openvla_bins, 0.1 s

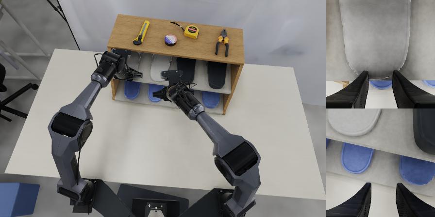R 36 -65 829, -6 -8 99, 100 -5 6, 28. L -165 -146 872, 3 6 100, 99 14 -3, 28. Camera 893, 3 -42 -91

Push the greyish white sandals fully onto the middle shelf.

128 128 128 128 128 128 71 128 132 123 128 128 128 72
